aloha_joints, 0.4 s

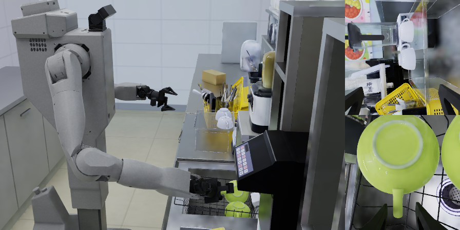R joints -22 -41 39 71 -91 -36 11, 659 -231 11, 52 68 -52, 6 -64 -77, 33. L joints -42 32 25 -123 -51 -25 6, 418 374 232, 89 -42 -14, -13 5 -99, 89. Torso joints -227. Base. Head 0 55. Camera 542 -1715 915, -6 94 -34, 100 6 0
[-0.728, 0.567, 0.431, -2.140, -0.881, -0.444, 0.105, 0.99, -0.375, -0.719, 0.673, 1.243, -1.596, -0.621, 0.195, 0.37, -0.227, 0.000, 0.000, 0.000, 0.000, 0.957]

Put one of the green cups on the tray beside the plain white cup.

[-0.728, 0.567, 0.431, -2.140, -0.881, -0.444, 0.105, 1.00, -0.387, -0.707, 0.690, 1.231, -1.594, -0.609, 0.198, 0.37, -0.227, 0.000, 0.000, 0.000, 0.000, 0.957]
